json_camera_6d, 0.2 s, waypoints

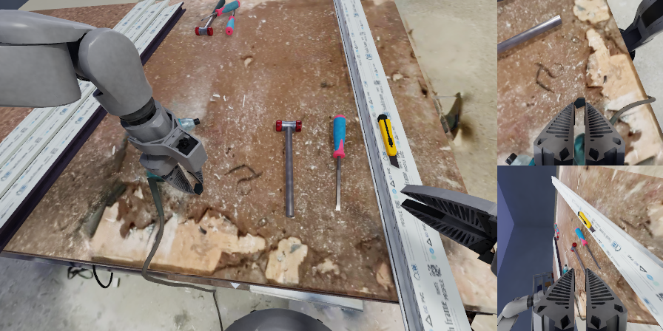R 277 57 394, -49 -32 81, 36 77 53, 25. L -132 47 568, 16 55 82, -52 76 -40, 24. Camera 537, -12 -52 -85
{"right": {"position": [0.277, 0.057, 0.394], "rotation": [0.793, -0.550, 0.263, 0.359, 0.770, 0.527], "gripper": 0.025}, "left": {"position": [-0.132, 0.047, 0.568], "rotation": [0.839, 0.361, -0.407, -0.519, 0.756, -0.399], "gripper": 0.024}}

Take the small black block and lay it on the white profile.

{"right": {"position": [0.242, 0.060, 0.399], "rotation": [0.742, -0.599, 0.301, 0.375, 0.743, 0.555], "gripper": 0.025}, "left": {"position": [-0.121, 0.045, 0.550], "rotation": [0.847, 0.319, -0.425, -0.495, 0.765, -0.412], "gripper": 0.019}}
